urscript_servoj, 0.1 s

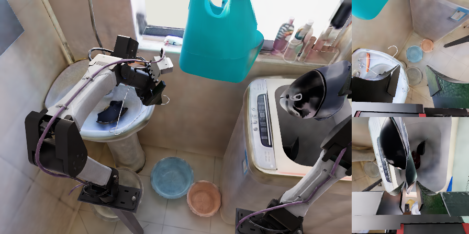R joints -30 113 134 -85 -19 -21, 374 -435 764, 52 8 -85, -5 -99 -12, 24. L joints -5 77 70 -47 34 44, 318 166 694, 44 -59 -68, -85 -52 -9, 64. Camera -200 -7 1288, 58 12 -80, 19 -98 0
servoj([-0.5199, 1.9768, 2.3369, -1.4797, -0.3319, -0.3609]) # right
rq_move(184) # right
servoj([-0.0924, 1.3507, 1.2227, -0.8164, 0.5857, 0.7676]) # left
rq_move(68) # left

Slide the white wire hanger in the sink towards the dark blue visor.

servoj([-0.5152, 2.0640, 2.3946, -1.5152, -0.2101, -0.4032]) # right
rq_move(255) # right
servoj([-0.0658, 1.3429, 1.2005, -0.7282, 0.4930, 0.6656]) # left
rq_move(87) # left
